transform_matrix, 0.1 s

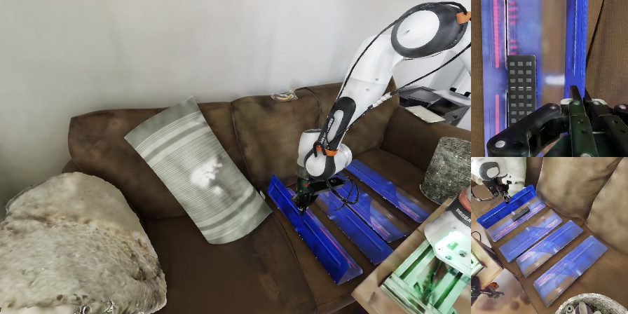R 375 154 163, -24 9 -97, 10 99 7, 4. Camera 2 738 883, 68 -44 -59, -51 -86 5
matrix: -0.966 0.104 -0.235 0.375 0.085 0.992 0.090 0.154 0.243 0.067 -0.968 0.163; gripper: 0.004

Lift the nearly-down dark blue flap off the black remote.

matrix: -0.960 0.098 -0.263 0.379 0.099 0.995 0.009 0.160 0.263 -0.018 -0.965 0.156; gripper: 0.000
